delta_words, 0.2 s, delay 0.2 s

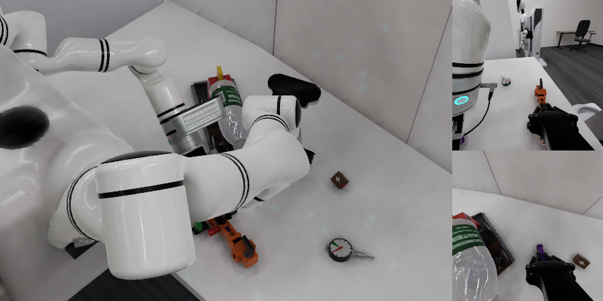R 143 995 849, 19 87 45, 91 1 -41, 17. L -7 954 670, 43 64 -64, -83 1 -56, 8. Camera 1012, 0 75 66, 100 0 0

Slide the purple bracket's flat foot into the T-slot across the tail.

R left 6 up 33 near 21 tipaway 1 cw 14 tipleft 9 close 17 L right 0 tipaway 0 close 8
